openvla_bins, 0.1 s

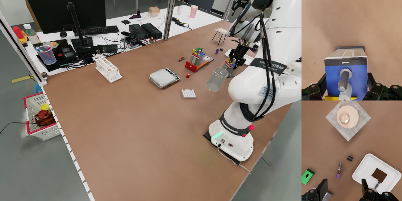R 735 -727 1202, -8 66 75, 98 18 -5, 66. L 627 -271 1087, -7 64 76, 20 76 -62, 73. Camera 672, 8 -66 -75

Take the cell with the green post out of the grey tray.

128 128 128 128 128 128 191 129 128 129 128 127 128 255
